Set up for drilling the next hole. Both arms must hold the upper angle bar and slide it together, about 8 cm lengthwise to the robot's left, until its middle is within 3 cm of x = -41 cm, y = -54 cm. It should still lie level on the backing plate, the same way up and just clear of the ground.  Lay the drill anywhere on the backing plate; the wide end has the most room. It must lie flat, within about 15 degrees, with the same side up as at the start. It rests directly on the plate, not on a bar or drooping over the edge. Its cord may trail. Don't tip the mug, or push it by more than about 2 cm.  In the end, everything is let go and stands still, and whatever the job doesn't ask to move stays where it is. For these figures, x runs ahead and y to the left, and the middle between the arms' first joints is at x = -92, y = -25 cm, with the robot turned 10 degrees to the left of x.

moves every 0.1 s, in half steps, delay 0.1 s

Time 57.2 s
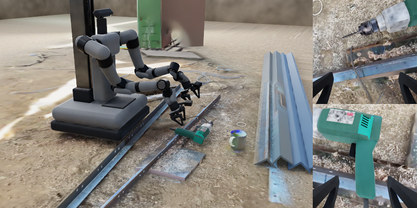C520 R540686683549587491473505404066e443636714 L563670736547587486435524428088e475632784

hold
R509528497502496506500
R518556496502494512500
R522560496502492510500
R532542499502492506500
R531532497
R526530497501498502500e529480468
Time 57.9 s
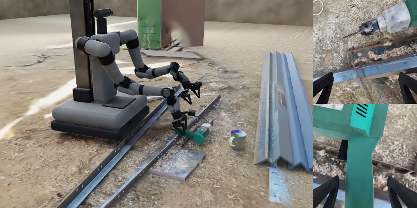C520 R543700681541591494477504403066e449633710 L563670736547587486435524428088e475632784

R522524501e523484470
R516520492
R511516490
R509512497
R510504498
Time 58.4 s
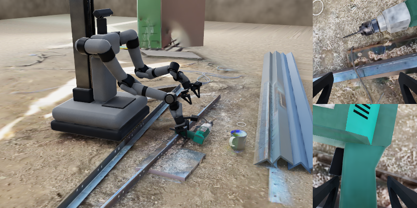C520 R546708681540591495477505403066e455628705 L563670736547587486435524428088e475632784

R513500500
R509498501499500498460e501498485
R504496500499500498460e497504486
R497500497498498501460
R500500500500498500460
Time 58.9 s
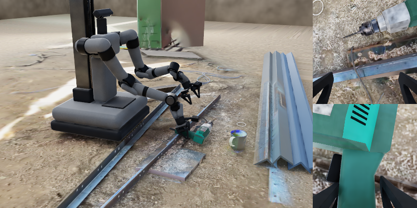C520 R547708681541591494477504403046e456627703 L563670736547587486435524428088e475632784

R499500503503498501460
R499500503503500501460
hold
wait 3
R501490497496498501490
R504480492492498503490
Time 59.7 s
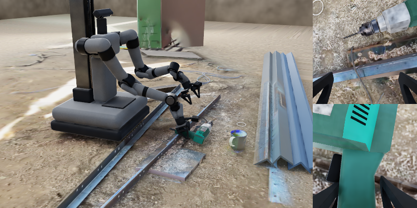C520 R547708680542591494477504403046e456627702 L563670736547587486435524428088e475632784

R505472490491498503490
R513462484487498500490
R518456479485500499490
R524448474484500497490
R529440470482500496490e508490486
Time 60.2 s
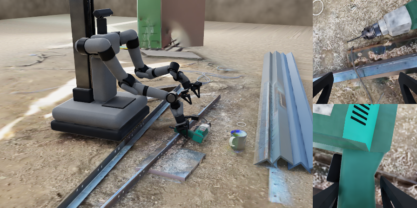C520 R546706680537593491479498402046e456627702 L563670736547587486435524428088e475632784

R534432466481500494490e509490484
R536440465484500491490
R537446474488500490490
R537450480490500489490
R537450480491500488490
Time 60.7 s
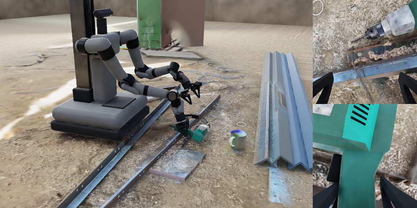C520 R545703678534593486480492402046e456627701 L563670736547587486435524428088e475632784

R537450480491500488490
R537452480491500488490
R538456486494500489490
R533464496498500490490
R525474504499500492490
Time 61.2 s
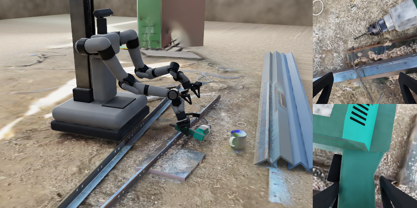C520 R547700675535592481480488403046e456627700 L563670736547587486435524428088e475632784

R513490506
R507498506
R505498507
R502498493500498496490
R499498481499496492490
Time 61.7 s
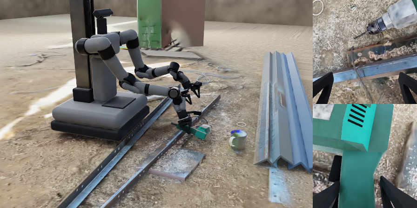C520 R549698675537591481480488403046e456627700 L563670736547587486435524428088e475632784

R492504460497494491490
R483512447494494489490
R476516436492494490490
R476516434492492490490
R478510434494492489490
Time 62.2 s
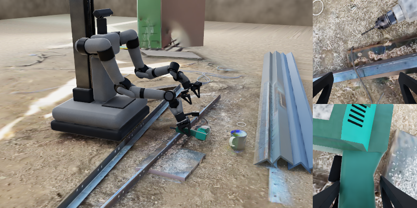C520 R547698664547586479484485402046e449632695 L563670736547587486435524428088e475632784

R481506432496492489490
R480502428495492491490
R477502425497494492490
R474502422498496494490
R474500422498496494490
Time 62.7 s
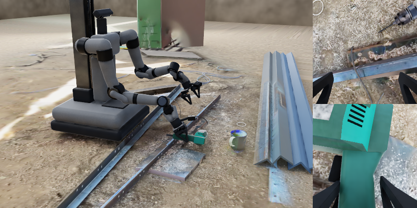C520 R543699650554582481491483402046e441637686 L563670736547587486435524428088e475632784

R474498422498496494490
R473496420498496494490
R471494421500496496490
R471494421
R473490420500500496490
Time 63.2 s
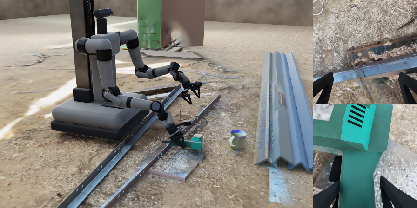C520 R537700635558580485495484401046e435637678 L563670736547587486435524428088e475632784

R478486423500498494490
R476486424
R475488426500500496490
R476490430504500494490
R477488432504500494490
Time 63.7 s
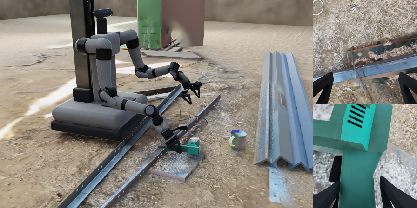C520 R532700622560579487497486401046e431636672 L563670736547587486435524428088e475632784

R478488434503500497490
R479488437502502495490
R480496446504502494490
R478504453504504494490
R482514468505502496490
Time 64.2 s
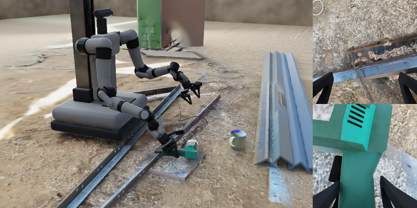C520 R528702613563577492499490400046e431634667 L563670736547587486435524428088e475632784

R482520475505504496490
R477530479506504498490
R473538484506506498490
R470544488506506500490
R465552492509506501490
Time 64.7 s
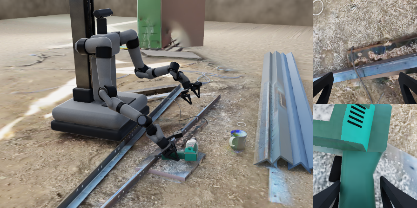C520 R528705611568573496500495400046e432633666 L563670736547587486435524428088e475632784

R465544492506506504490
R465534492503506508490
R467530491501506508490
R465530492501506508490
R464530490503506508490
R464530490503506508490
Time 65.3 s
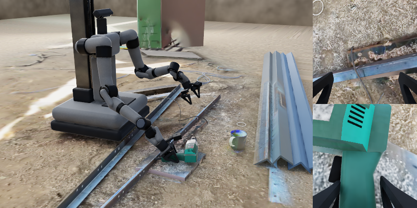C520 R528707611570571497499497400046e434632666 L563670736547587486435524428088e475632784

R465532492503506508490
R468530493501504508490
R470526494501504508490
R475522496500502506490
R481518494
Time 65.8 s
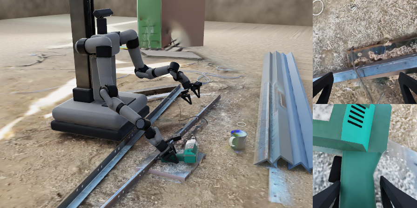C520 R528707611570571497498498400046e434632666 L563670736547587486435524428088e475632784

R483516494
R483514494
R481514494
R483514494
R485512495
R485510495
R490508495500502504519
R492506496500502504519
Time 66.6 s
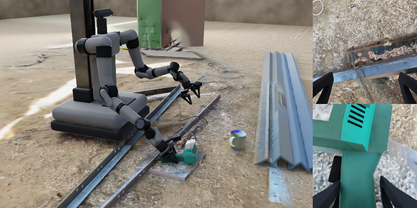C520 R527708611570572497498497400046e433632666 L563670736547587486435524428088e475632784

R489494498501502504518
R487480505503500503505
R479466508503498501505
R470462511
R461452516506502504506
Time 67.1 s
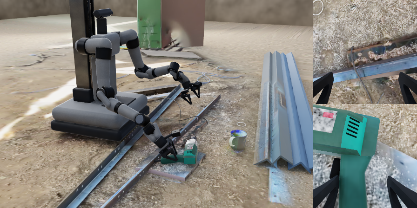C520 R525700609569572493497494400067e428635667 L563670736547587486435524428088e475632784

R459442522507506506505
R456432531507508506511
R451428535507512508509
R449432536508514510513
R452436537508514510509
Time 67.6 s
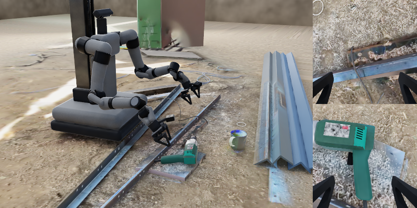C520 R516680613565575489489495401080e416640669 L563670736547587486435524428088e475632784

R462450531507512508507
R470464524507508506500
R480490516504504505500
R489506510
R494514507
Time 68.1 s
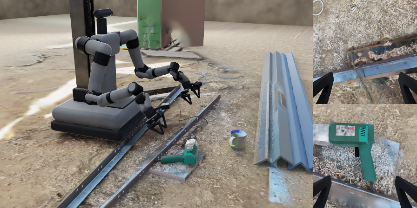C520 R510668618561578485481496402088e412640669 L563670736547587486435524428088e475632784

R494514507
R495510508
R495510508
R496510506
R498506505
R499502503
hold
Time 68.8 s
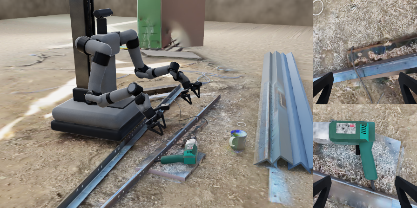C520 R509669619561578486481497402088e412641669 L563670736547587486435524428088e475632784

hold
hold
hold
hold
hold
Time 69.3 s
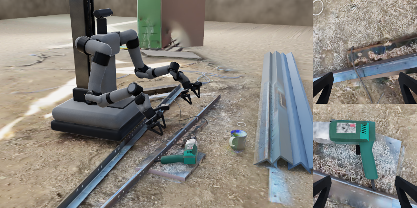C520 R509670619561578486481497402088e412641669 L563670736547587486435524428088e475632784

hold
hold
hold
hold
hold
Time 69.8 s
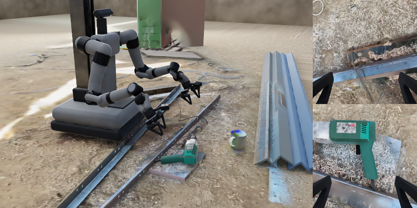C520 R509670619561578486481497402088e412641669 L563670736547587486435524428088e475632784

hold
hold
hold
hold
hold
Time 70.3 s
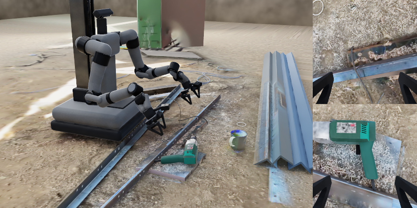C520 R509670619561578486481497402088e412641669 L563670736547587486435524428088e475632784

done
